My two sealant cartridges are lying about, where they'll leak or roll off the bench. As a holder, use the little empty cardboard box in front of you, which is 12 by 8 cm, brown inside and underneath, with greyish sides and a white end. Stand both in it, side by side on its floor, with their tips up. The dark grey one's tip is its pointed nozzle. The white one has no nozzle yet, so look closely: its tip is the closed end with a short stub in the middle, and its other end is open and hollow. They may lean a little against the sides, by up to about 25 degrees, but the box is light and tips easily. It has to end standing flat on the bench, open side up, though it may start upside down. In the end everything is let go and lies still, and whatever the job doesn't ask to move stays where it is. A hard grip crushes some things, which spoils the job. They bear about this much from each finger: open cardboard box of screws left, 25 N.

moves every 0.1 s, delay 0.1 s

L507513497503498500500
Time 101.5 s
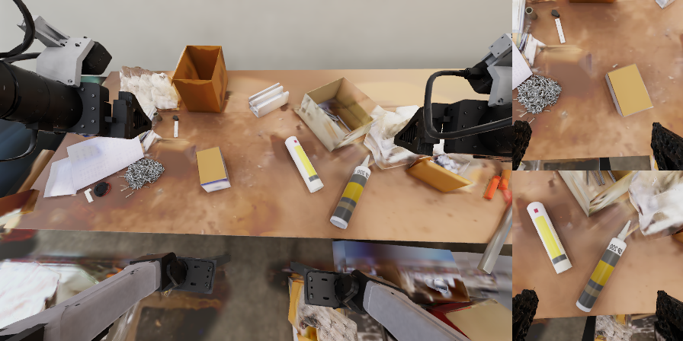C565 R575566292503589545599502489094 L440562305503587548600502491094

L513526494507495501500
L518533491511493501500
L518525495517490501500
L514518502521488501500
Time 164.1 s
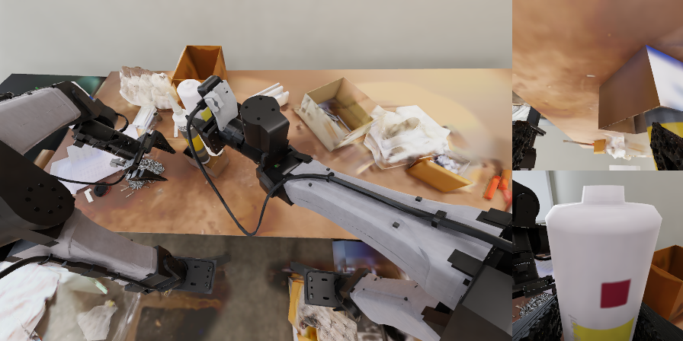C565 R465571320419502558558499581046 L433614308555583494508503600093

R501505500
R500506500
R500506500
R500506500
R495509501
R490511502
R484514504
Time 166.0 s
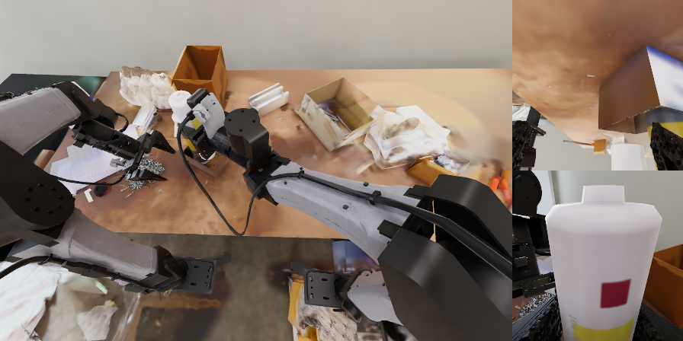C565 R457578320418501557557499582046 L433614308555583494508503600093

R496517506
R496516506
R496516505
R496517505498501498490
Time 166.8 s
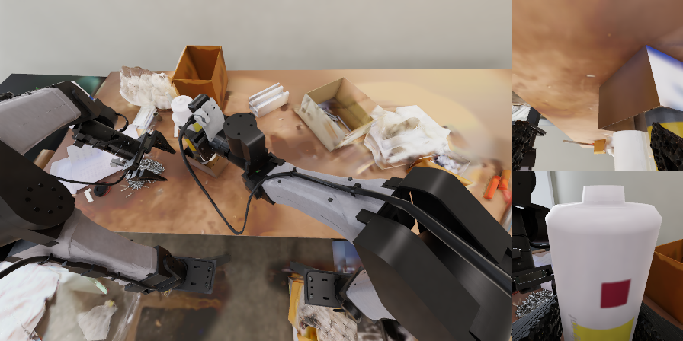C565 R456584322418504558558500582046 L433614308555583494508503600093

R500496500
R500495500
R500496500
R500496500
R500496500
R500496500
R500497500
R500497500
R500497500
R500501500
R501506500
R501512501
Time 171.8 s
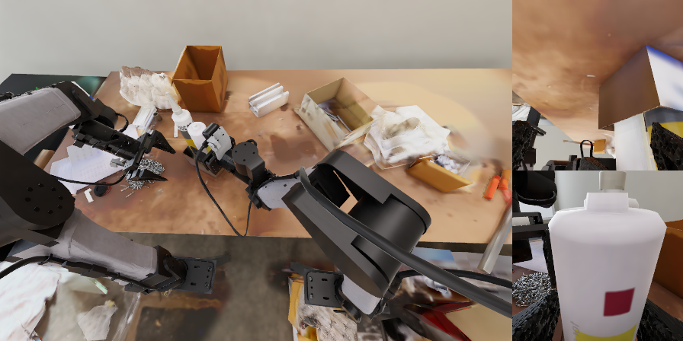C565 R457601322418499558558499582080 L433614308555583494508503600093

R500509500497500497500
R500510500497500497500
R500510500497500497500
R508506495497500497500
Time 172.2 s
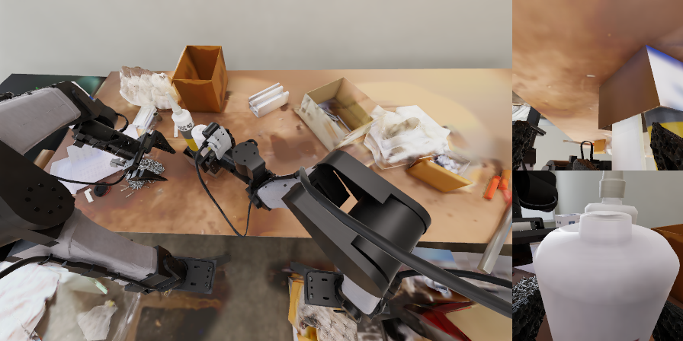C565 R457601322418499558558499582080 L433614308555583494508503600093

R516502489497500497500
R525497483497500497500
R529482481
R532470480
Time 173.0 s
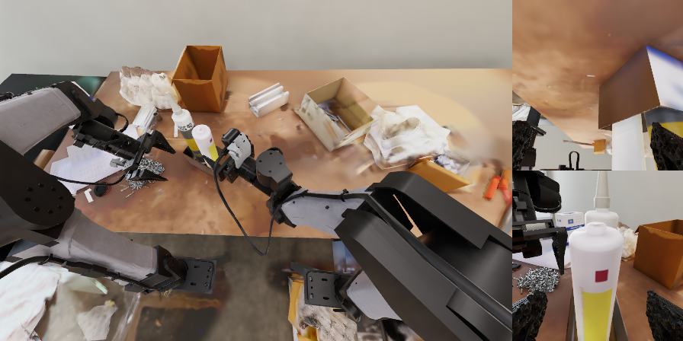C565 R471596312420501560560499580080 L433614308555583494508503600093

R512494487
R514493486
R513490487
R510491489
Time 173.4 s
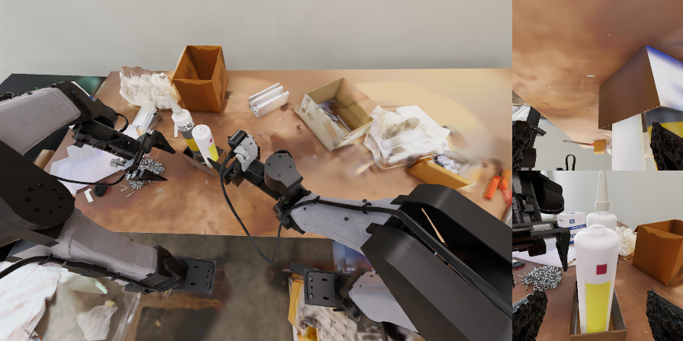C565 R475594309420501560560499580080 L433614308555583494508503600093

R509495490
R508497490
R509497490
R509495491
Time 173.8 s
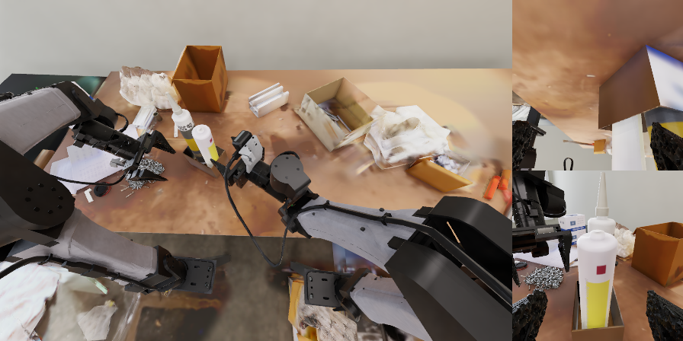C565 R477593308420501559559499580080 L433614308555583494508503600093

R507496492
R504497493
R502499494
R501500494
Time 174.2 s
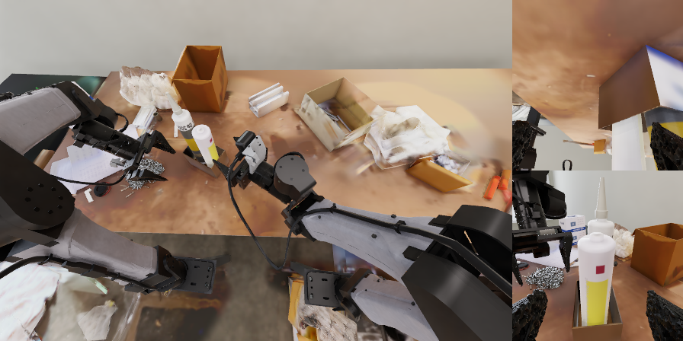C565 R479592307420501559559499580080 L433614308555583494508503600093

R501499494
R502499495
R501499496
R501499497
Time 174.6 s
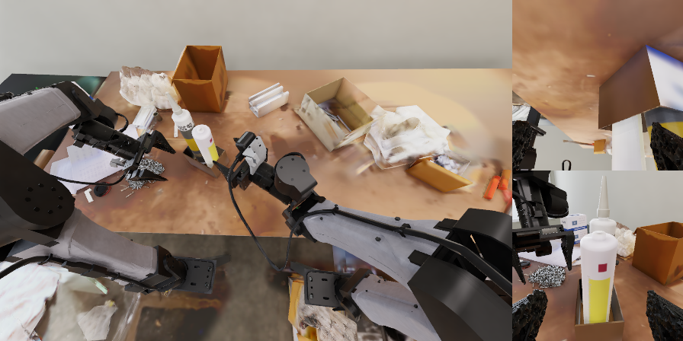C565 R479592306419502558558500581080 L433614308555583494508503600093

hold
hold
hold
hold
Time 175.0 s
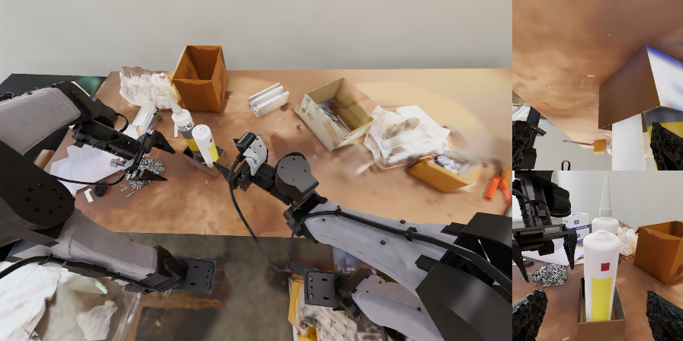C565 R479592305418503558558500582080 L433614308555583494508503600093

hold
hold
hold
hold
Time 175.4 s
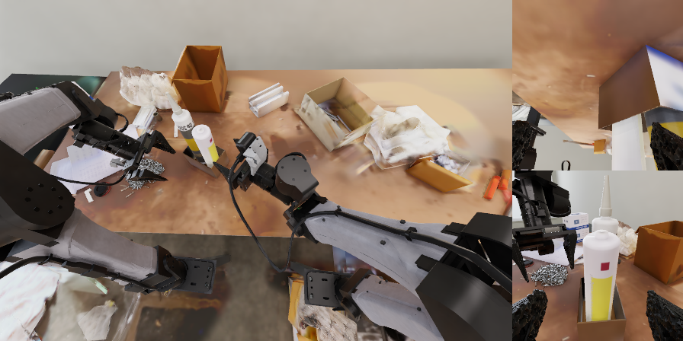C565 R479592305418503558558500582080 L433614308555583494508503600093

hold
hold
hold
hold
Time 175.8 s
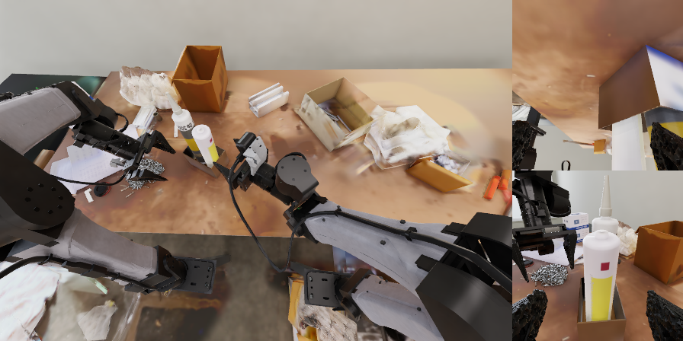C565 R479592305418503558558500582080 L433614308555583494508503600093

hold
hold
hold
hold
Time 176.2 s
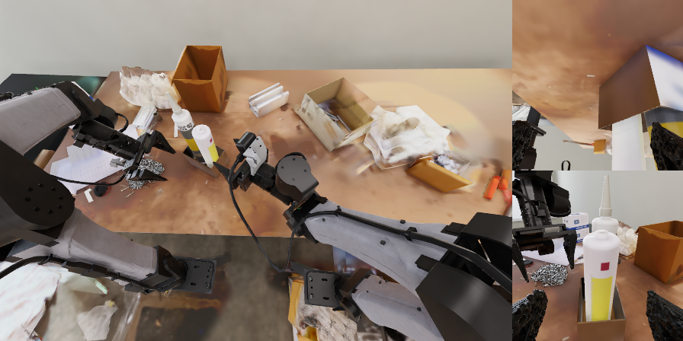C565 R479592305418503558558500582080 L433614308555583494508503600093

done
